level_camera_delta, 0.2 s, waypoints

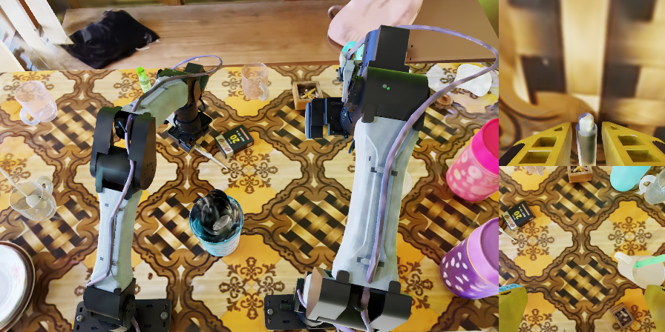R 168 556 395, 1 88 47, 100 0 -1, 94. L -155 866 555, 0 100 1, 63 0 78, 23. Camera 878, -1 87 49, 100 1 0

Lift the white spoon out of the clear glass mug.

R500500500 L497500496499500501501
